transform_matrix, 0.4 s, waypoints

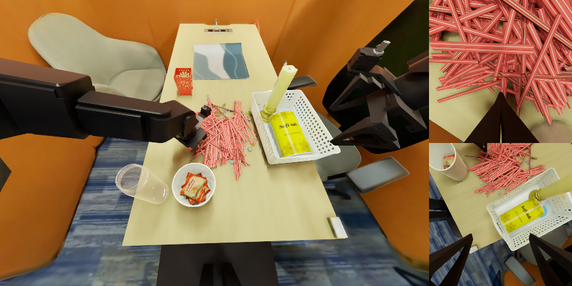R 400 -245 220, 15 34 -93, 91 -42 -1, 99. L 472 89 18, 12 -8 -99, -62 -78 -1, 0. Base. Camera 221 24 444, 51 -2 -86, -2 -100 1
right matrix: 0.388 0.909 0.151 0.400 0.842 -0.416 0.343 -0.245 0.374 -0.006 -0.927 0.220; gripper: 0.099
left matrix: 0.774 -0.622 0.121 0.472 -0.617 -0.783 -0.080 0.089 0.144 -0.012 -0.989 0.018; gripper: 0.000
base: 0.000 0.000 0.000

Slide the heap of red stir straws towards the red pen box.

right matrix: 0.389 0.909 0.150 0.400 0.842 -0.416 0.342 -0.245 0.374 -0.007 -0.928 0.220; gripper: 0.100
left matrix: 0.805 -0.581 0.123 0.481 -0.576 -0.814 -0.071 0.085 0.141 -0.014 -0.990 0.019
